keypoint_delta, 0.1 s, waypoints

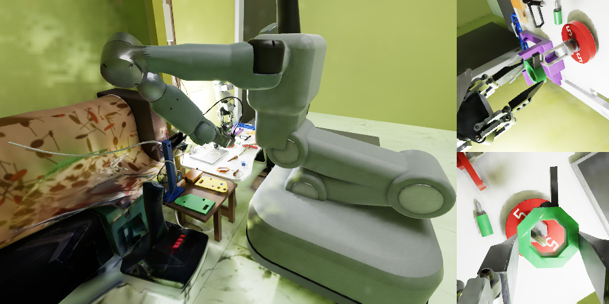R -8 456 1161, 14 97 -22, -85 0 -53, 42. L -5 432 1004, 32 42 85, -48 85 -24, 101. Camera 567, 0 46 89, 100 1 0

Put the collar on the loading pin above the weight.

R505503507465499477536499521 L500499501500501498500502499
